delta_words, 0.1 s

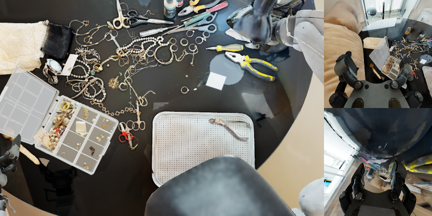R 285 1199 474, -40 85 33, -6 34 -94, 77. L -397 927 106, -16 27 95, 99 0 16, 121. Camera 1238, 0 98 19, 100 0 0

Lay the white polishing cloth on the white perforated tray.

R left 9 down 11 away 5 tipleft 1 close 1
